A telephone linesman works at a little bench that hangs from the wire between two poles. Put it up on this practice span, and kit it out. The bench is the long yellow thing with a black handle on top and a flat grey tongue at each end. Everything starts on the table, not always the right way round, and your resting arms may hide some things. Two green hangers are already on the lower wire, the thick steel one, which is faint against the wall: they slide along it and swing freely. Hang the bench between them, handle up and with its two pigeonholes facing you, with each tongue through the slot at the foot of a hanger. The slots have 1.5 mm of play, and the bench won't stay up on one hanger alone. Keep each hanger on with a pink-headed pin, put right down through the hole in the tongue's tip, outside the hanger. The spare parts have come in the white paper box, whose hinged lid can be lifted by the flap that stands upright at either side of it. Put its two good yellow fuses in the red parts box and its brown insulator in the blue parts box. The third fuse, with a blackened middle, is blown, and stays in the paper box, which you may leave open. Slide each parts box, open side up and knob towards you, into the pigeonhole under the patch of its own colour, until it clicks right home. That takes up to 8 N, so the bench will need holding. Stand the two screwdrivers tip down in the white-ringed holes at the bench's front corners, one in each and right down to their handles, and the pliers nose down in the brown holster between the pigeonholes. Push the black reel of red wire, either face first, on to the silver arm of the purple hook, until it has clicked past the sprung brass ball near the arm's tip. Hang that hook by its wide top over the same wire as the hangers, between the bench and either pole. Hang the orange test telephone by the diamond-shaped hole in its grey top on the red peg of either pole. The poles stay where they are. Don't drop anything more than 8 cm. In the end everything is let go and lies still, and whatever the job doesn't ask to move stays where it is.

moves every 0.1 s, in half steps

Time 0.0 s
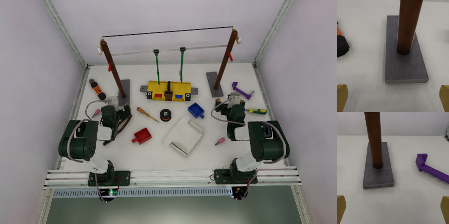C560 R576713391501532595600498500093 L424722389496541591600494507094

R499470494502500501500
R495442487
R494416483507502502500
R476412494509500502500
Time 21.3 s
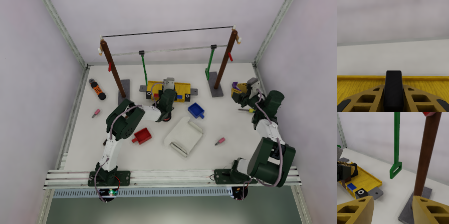C560 R575678385438512577578500563037 L497712416507521598600500493016

L503414503513500493490
L505414503513500493490
L503414503513500493490
L503414503513500493490
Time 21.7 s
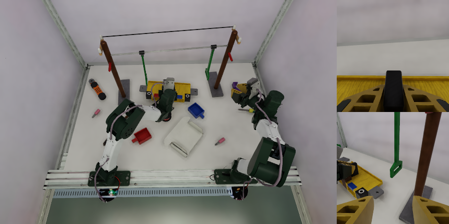C560 R575678385438513577578501563037 L497712416507521598600500493016

L503414503513500493490
L503414503513500493490
L503414503513500493490
L505416505513500493490
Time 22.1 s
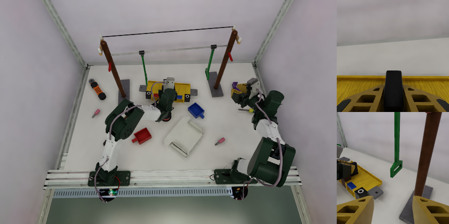C560 R575678385437513577578501563037 L497712416507522597600501492016

L506420507514500490490
L506424509517498487490
L506426509519498485490
L506426509519498485490
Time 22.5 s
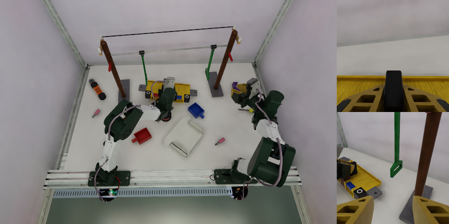C560 R575678385437513577578501563037 L497711416507524597600503492016

L507426511519498485490
L506426509519498485490
L506426509519498485490
L506426509519498485490
L506426509519498485490
L506426509519498485490
L507428511518498483490
L505432511516498483490
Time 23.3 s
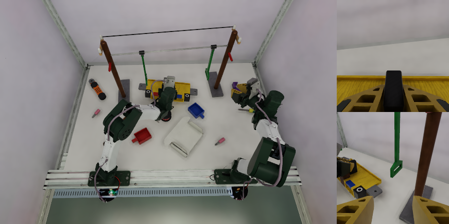C560 R575678385437513577578501563037 L497708416508522597600503491016

L504444509515498486490
L503460505511498487490
L503472505510498489490
L501474506510498489490
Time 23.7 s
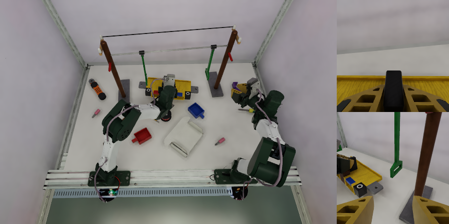C560 R575678385437513577578501563037 L497705416508520598600502491016

L501474506510498489490
L501474506510498489490
R503506528502502500500 L502470477511496487490
R507514558504504501500 L501466448513496484490
R508516570506504500500 L494466436512494482490
R495530553504506501500 L491468424509494485490
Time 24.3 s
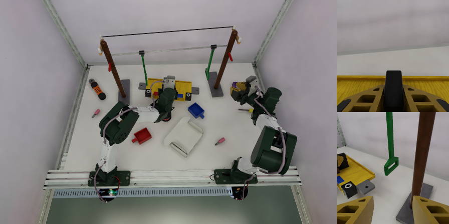C560 R576682391436514576577504564037 L498702412509518598600501491016

R484538533504506499500 L486472423505492488490
R482534519504508499500 L481484441502490491490
R483538515502508501500 L476480440500490494490
R484540510502510501500 L475478436497490497490
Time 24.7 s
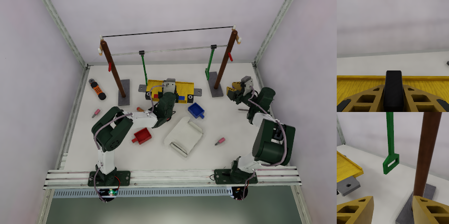C560 R573688395436514576576503564037 L498693401510514599599497490016

R488530509502508501500 L475494442496490499490
R487526507502508501500 L495488450497494503490
R489522507502508501500 L511474456501496506490
R487526505502508501500 L516458459503498505490
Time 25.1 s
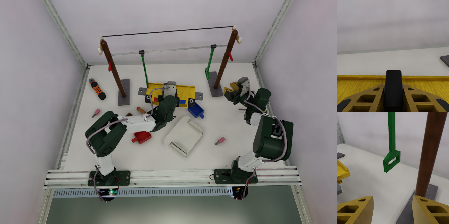C560 R571690396436513576577502564037 L500691394511516598599498489016

R485530506500508502500 L536464464506500509490
R487528505500508502500 L553472472507502511490
R486526503500510502500 L563478482508504515490
R484528504500510502500 L571488503510494522490
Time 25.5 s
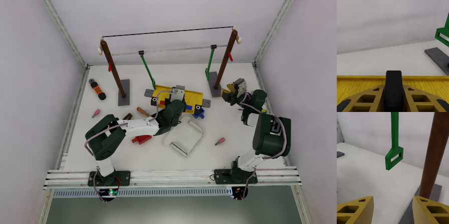C560 R568694397436513576577502564037 L511688386520519596598501479016

R483532504500508502500 L572502525510486531490
R487528505500508502500 L554518534508480531490
R488528503502508501500 L513546552505466536490
R486528503502510501500 L480568569500452539490
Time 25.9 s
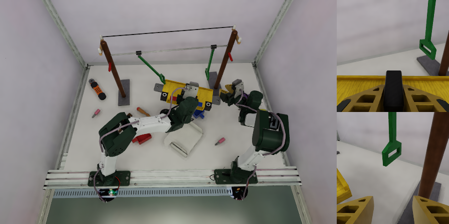C560 R568698400440514579580500560037 L523684389517515597598510481016

R479524497 L469574566499454535490
R459526486501492504500 L462578578498450533490
R460524488503494503500 L456580586496448534490
R475522492 L464572577496454532490
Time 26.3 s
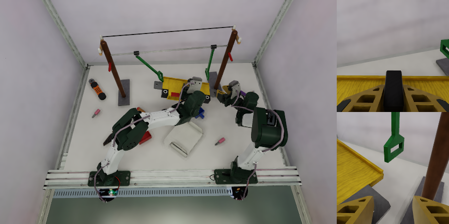C560 R564701400439514578579500562037 L524688401499514599599517499016

R477526491500498502500 L468566570495466528490
R482522492 L468562560492478525490
R486524493 L474556552491484523490
R488518493 L475548546493488520490
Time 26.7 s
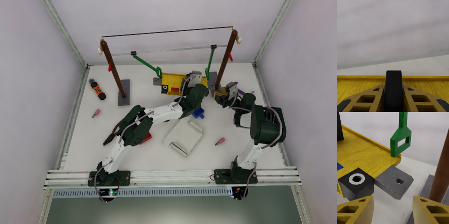C560 R561704400437514577577501563037 L522689409491514599598519506016

R494512491 L479546538492490518490
R496506491 L483540531492494518490
R496506491 L489536528494494518490
R496508491 L490530525494496516490
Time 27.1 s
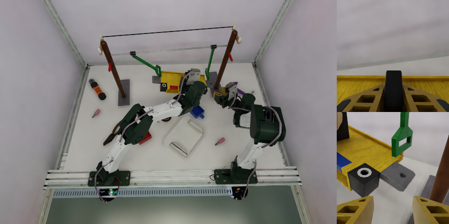C560 R561704400437514576577500564037 L521689413491515598598519506016

R496508491 L490526525496494516490
R496508491 L490522527496496516490
R496508491 L490518527497494513490
R496508491 L491518523497494513490
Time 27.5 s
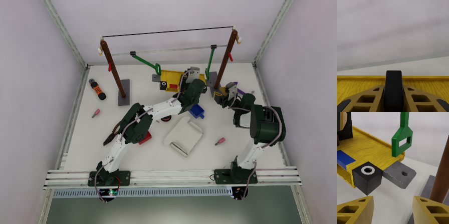C560 R561704400437514576577500564037 L521689415491516598598519505016

R496508491 L490518517500494515490
R499506494 L491518513500494515490
L492518510500494515490
L492518510500494515490
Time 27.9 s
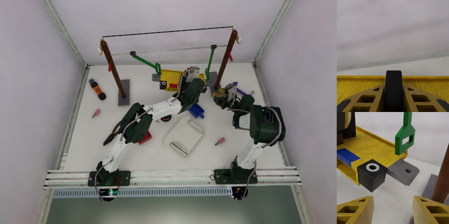C560 R560705399438513577578500563037 L521689416492516598598519505016

L490518511500492515490
L490518511500494515490
R500504498 L490518511500494515490
R498504499 L492518510500492515490
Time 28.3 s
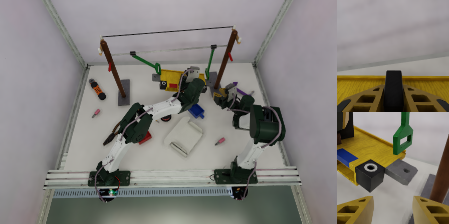C560 R561705399439513578578500562037 L521689416492516598598519505016

L492518510500492515490
L492518510500494515490
L490518511500494515490
L492518510500494515490
L490518511500492515490
L490518511500492515490
L492518510500494515490
L492518510500494515490
L492518510500492515490
L492518510500492515490
L490518511500494515490
L490518511500492515490
L492518510500492515490
L490518511500494515490
L490516511500494515490
L490518511500494515490
L492518510500494515490
L492518510500492515490
L490518511500492515490
L490518511500492515490
L492518510500494515490
L490518511500492515490
L490518511500492515490
L490518511500492515490
L492516510500494515490
L490518511500492515490
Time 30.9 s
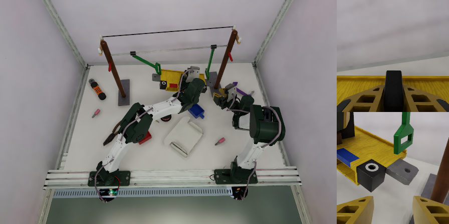C560 R560705399438513578578501562037 L521689416492516598598520505016

L490516509499494513490
L490514509501494512490
L491514506501494510490
L491514506501494510490
L491514506501494510490
L489514507501494510490
L491514506501492510490
